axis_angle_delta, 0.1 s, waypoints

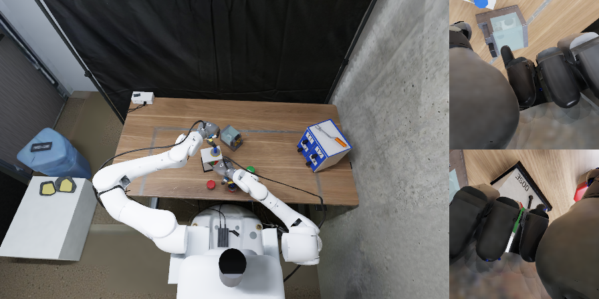R 393 60 99, 6 -10 -99, -88 -48 -1, 62, tips -66 -130 229, -62 -204 229, -27 -140 130, -8 -146 122, 9 -152 116. L 531 98 251, -1 0 -100, 100 -8 -1, 42, tips -63 146 219, -63 199 219, -28 152 127, -8 157 118, 9 162 111. Camera -86 39 1314, 47 1 -88, 3 -100 1

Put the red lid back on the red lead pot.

right position: -1.8 4.0 -2.1; rotation: 0.76 0.40 -0.50 5.9; gripper: 6.4; thumb: 0.0 0.0 0.0; index: 0.0 0.0 0.0
left position: 0.0 0.0 0.0; rotation: -0.41 -0.89 0.19 0.6; gripper: 4.4; thumb: 0.0 0.0 0.0; index: 0.0 -0.1 0.0
